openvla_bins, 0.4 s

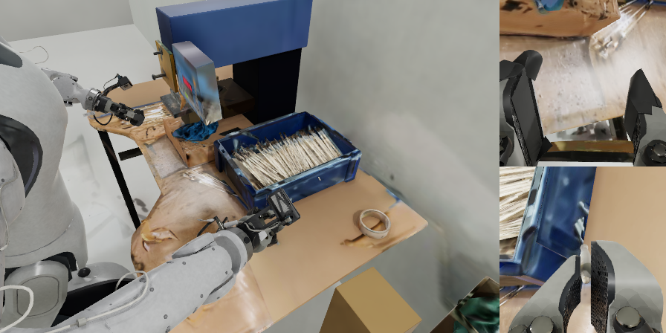R 62 117 725, 58 -24 78, 54 83 -14, 5. L -390 -171 1105, 92 35 19, 20 1 -98, 41. Camera 751, 0 -75 -66

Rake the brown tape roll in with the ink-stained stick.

148 127 129 114 145 128 0 122 118 139 134 120 126 89
